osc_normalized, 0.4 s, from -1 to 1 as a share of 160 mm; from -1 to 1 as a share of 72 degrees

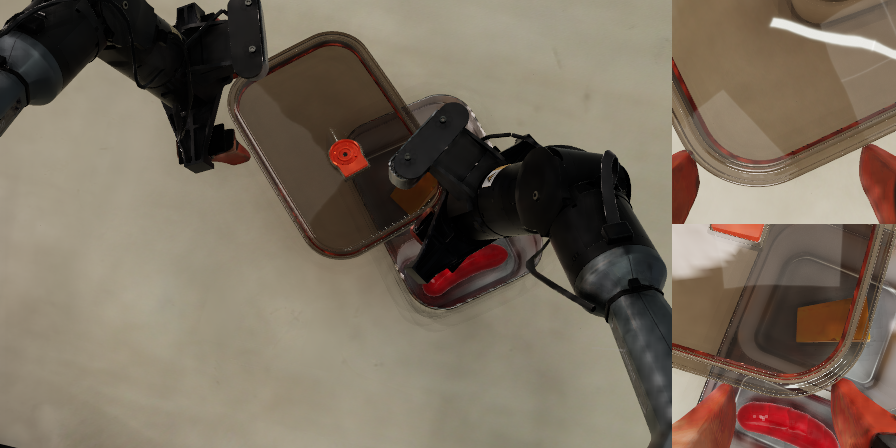R 348 -78 114, 17 35 -92, 87 -49 -3, 52. L 408 144 107, 10 -37 -92, -95 -31 2, 85. Camera 70 -37 887, 30 7 -95, 22 -98 0

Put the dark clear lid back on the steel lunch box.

[-0.137, -0.449, -0.014, -0.004, 0.012, -0.039, -0.04, -0.076, -0.461, 0.015, -0.001, -0.004, -0.043, -0.66]
